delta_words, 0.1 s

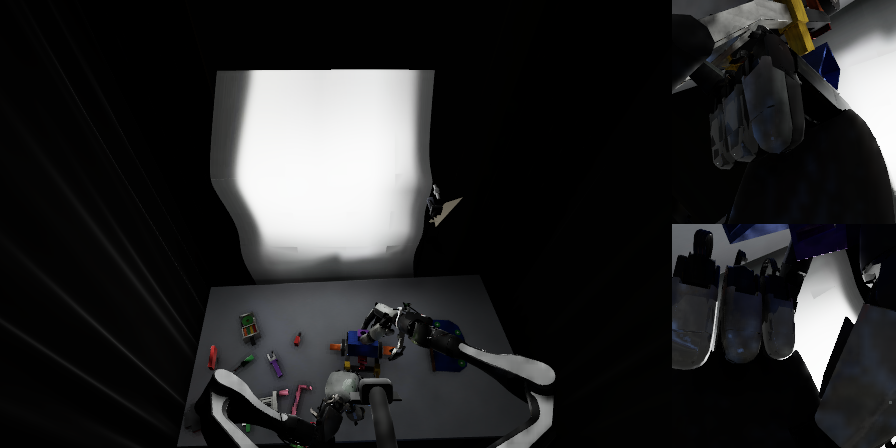R 78 1033 501, -92 37 -13, -6 -46 -89, 34, tips 30 105 75, 33 44 81, 25 75 10, 40 75 -2, 55 74 -17. L 63 1118 321, 86 51 -5, 7 -2 100, 35, tips 34 -104 70, 35 -42 73, 16 -73 11, 31 -72 -4, 44 -72 -18. Camera 1193, -1 71 71, 100 2 0

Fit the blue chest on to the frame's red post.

R down 4 near 1 tipaway 0 close 34t500500500i500500500 L right 3 down 2 near 1 tipaway 0 close 3t500500500i500500500
